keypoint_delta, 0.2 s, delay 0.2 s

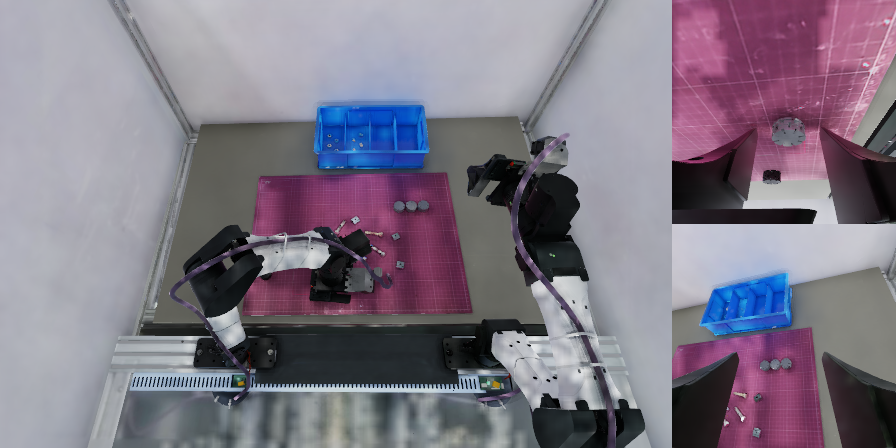R 299 635 464, -6 17 98, 96 28 1, 84. L -86 939 325, -3 100 0, -8 0 -100, 62. Camera 957, -4 88 48, 100 4 0

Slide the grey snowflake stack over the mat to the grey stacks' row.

R500500500500500500500500500 L469441508520502499499498508
